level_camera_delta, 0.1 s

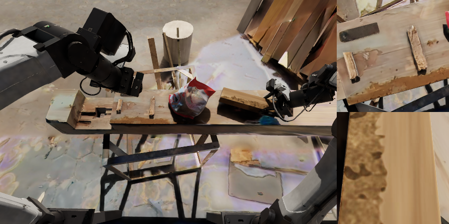R 373 543 343, -61 76 23, 37 2 93, 56. L -139 388 324, 12 90 43, 96 0 -28, 97. Camera 585, -1 86 50, 100 1 0

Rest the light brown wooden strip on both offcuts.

R499445496502498502459 L500500500500500500501
